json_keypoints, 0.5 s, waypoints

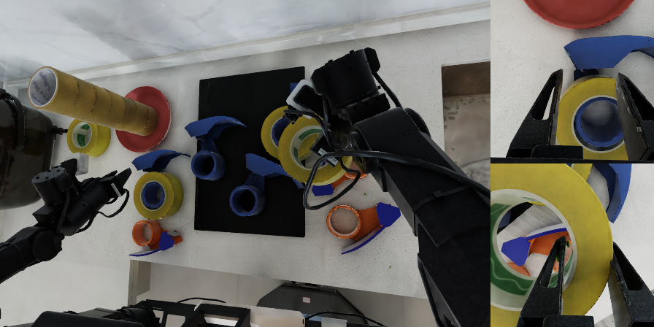R 399 -182 177, 28 29 -92, 75 -66 2, 31. L 347 336 140, 58 7 -82, 13 -99 1, 42. Camera 277 -211 719, 12 34 -93, -3 -94 -34
{"right": {"points": [365.5, -217.1, 286.4, 379.8, -165.4, 176.1, 417.9, -199.1, 177.0]}, "left": {"points": [278.3, 328.2, 237.6, 351.4, 305.3, 140.1, 343.2, 367.0, 139.4]}}

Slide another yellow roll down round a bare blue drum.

{"right": {"points": [286.2, -76.4, 281.9, 318.2, -30.0, 175.5, 332.6, -43.9, 175.7]}, "left": {"points": [351.1, 459.1, 216.1, 424.0, 435.5, 117.8, 413.3, 502.3, 117.1]}}
